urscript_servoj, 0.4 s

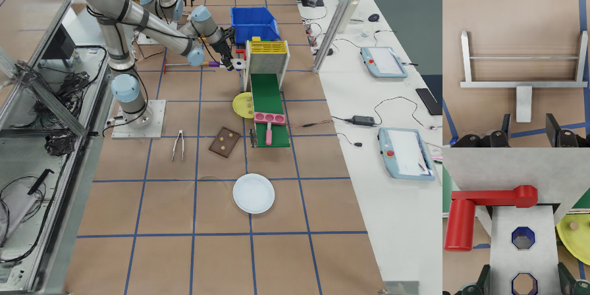R joints 108 -83 128 -163 -99 15, 491 -123 153, 49 -1 -87, -2 -100 0, 69. L joints -19 -72 -144 -62 88 -7, 213 560 94, -2 -14 -99, 98 -18 1, 41. Camera 427 -1124 998, 0 50 -87, 100 -1 -1
servoj([1.8774, -1.4498, 2.2280, -2.8521, -1.7298, 0.2629]) # right
rq_move(55) # right
servoj([-0.3270, -1.2513, -2.5062, -1.0875, 1.5395, -0.1173]) # left
rq_move(136) # left

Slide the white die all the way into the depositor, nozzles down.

servoj([1.8723, -1.4349, 2.2131, -2.8521, -1.7278, 0.2589]) # right
rq_move(171) # right
rq_move(134) # left
